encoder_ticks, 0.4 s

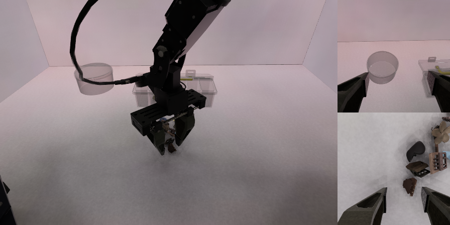R joints 54 27 25 -2 37 21, 205 11 33, 0 0 -100, 60 -80 0, 38. L joints -5 -55 61 -5 19 0, 270 268 335, 90 -12 -42, -9 -99 10, 69. Camera -101 11 337, 81 1 -59, 1 -100 -1
2666,2357,2336,2022,2472,2289,38,1991,1420,2738,1991,2266,2046,69

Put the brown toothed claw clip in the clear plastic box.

2658,2397,2327,2018,2442,2292,38,1991,1420,2738,1991,2266,2046,69
